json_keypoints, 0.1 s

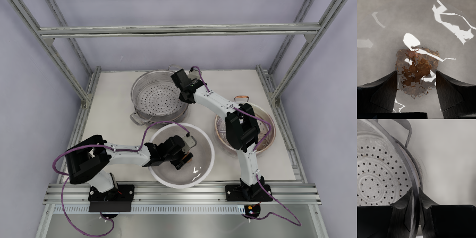R 444 -39 135, 66 -7 -75, -26 -96 -14, 9. L 167 -8 36, 37 -55 -75, -83 -56 0, 64. Camera -165 -16 953, 51 2 -86, 1 -100 -2
{"right": {"points": [365.1, -31.4, 225.5, 447.5, -25.4, 137.3, 440.0, -53.3, 133.2]}, "left": {"points": [122.7, 58.0, 125.8, 131.5, -31.3, 35.7, 201.7, 15.5, 35.6]}}

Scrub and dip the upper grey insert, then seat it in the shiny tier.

{"right": {"points": [365.0, -31.5, 225.7, 446.2, -29.9, 136.8, 441.0, -49.0, 134.0]}, "left": {"points": [121.1, 61.3, 114.6, 146.1, -16.6, 24.0, 183.2, 8.3, 23.9]}}
